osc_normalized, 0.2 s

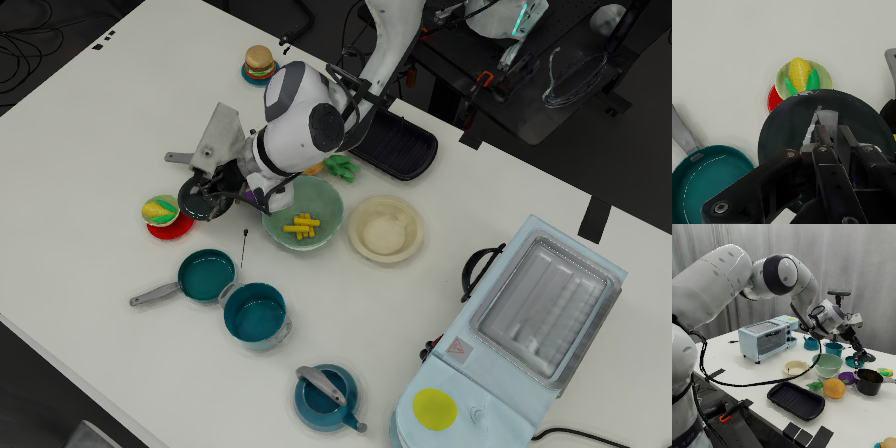R 834 -29 147, 43 -55 -72, -82 -57 -5, 12. Camera 995 513 981, -31 -34 -89, -74 67 1

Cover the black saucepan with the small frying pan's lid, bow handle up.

[-0.186, -0.211, 0.001, -0.021, 0.014, 0.003, 1.00]
